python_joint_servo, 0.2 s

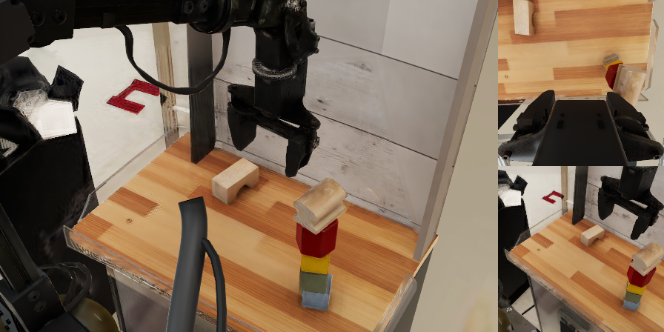R joints -12 -7 24 4 72 -10, 256 -52 192, 4 3 -100, -8 -100 -3, 56. Camera -167 -293 585, 64 40 -65, 53 -85 0
arm.servo_j([-0.206, -0.124, 0.421, 0.067, 1.250, -0.167])
arm.gripper.move(0.056)

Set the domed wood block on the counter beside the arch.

arm.servo_j([-0.273, -0.111, 0.383, 0.052, 1.288, -0.180])
